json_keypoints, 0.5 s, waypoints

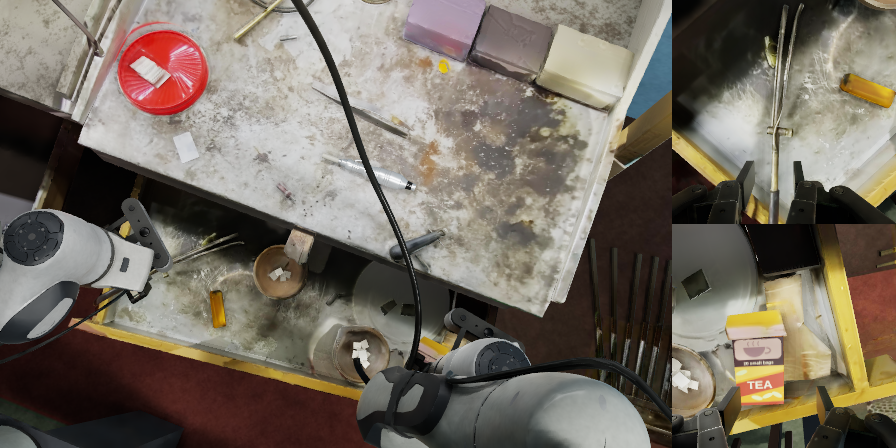R 351 -266 -116, -8 2 -100, -16 -99 -1, 66. L 350 281 -110, 5 -4 -100, -62 -79 0, 36. Camera 314 -98 968, 21 8 -97, 35 -94 0
{"right": {"points": [360.4, -268.4, 3.4, 357.5, -223.1, -115.8, 343.5, -308.1, -116.6]}, "left": {"points": [343.9, 286.6, 9.3, 332.9, 259.3, -110.4, 367.5, 303.3, -110.5]}}

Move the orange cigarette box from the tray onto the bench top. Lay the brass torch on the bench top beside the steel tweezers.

{"right": {"points": [362.0, -263.0, -11.6, 361.0, -217.6, -130.8, 345.2, -302.6, -131.6]}, "left": {"points": [345.4, 288.0, -4.4, 335.5, 260.3, -124.1, 371.3, 303.9, -123.8]}}
